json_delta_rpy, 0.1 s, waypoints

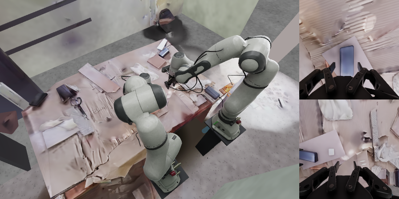R 453 -131 138, 6 1 -100, -9 -100 -1, 55. L 482 118 67, 7 1 -100, 96 -28 7, 81. Camera -126 472 1154, 47 -31 -83, -56 -83 0

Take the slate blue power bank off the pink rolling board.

{"right": {"position": {"x": 0.2, "y": 0.0, "z": 0.4}, "rotation": {"roll": -0.1, "pitch": -0.1, "yaw": 0.0}}, "left": {"position": {"x": -1.5, "y": -1.0, "z": -12.3}, "rotation": {"roll": 0.3, "pitch": -0.4, "yaw": -0.8}, "grip": 0.93}}
